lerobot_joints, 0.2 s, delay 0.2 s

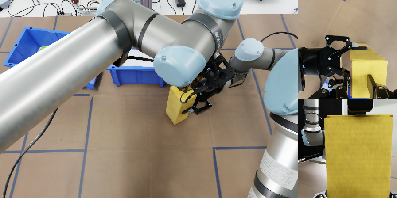R joints 80 -47 91 -43 -40 180, 448 -107 117, -50 87 1, 87 50 0, 68. L joints -127 -115 -76 -78 91 114, 460 -129 226, 1 -1 -100, -49 87 -1, 34. Camera 152 2 771, 44 -1 -90, -2 -100 0
{"right_j1.pos": 80.0, "right_j2.pos": -47.3, "right_j3.pos": 91.4, "right_j4.pos": -43.4, "right_j5.pos": -40.4, "right_j6.pos": 179.6, "right_grip.pos": 78, "left_j1.pos": -126.7, "left_j2.pos": -114.6, "left_j3.pos": -76.3, "left_j4.pos": -78.3, "left_j5.pos": 91.0, "left_j6.pos": 113.5, "left_grip.pos": 39}

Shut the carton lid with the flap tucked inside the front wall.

{"right_j1.pos": 80.0, "right_j2.pos": -47.3, "right_j3.pos": 91.4, "right_j4.pos": -43.4, "right_j5.pos": -40.4, "right_j6.pos": 179.6, "right_grip.pos": 57, "left_j1.pos": -126.8, "left_j2.pos": -114.7, "left_j3.pos": -75.0, "left_j4.pos": -79.5, "left_j5.pos": 90.9, "left_j6.pos": 113.4, "left_grip.pos": 38}
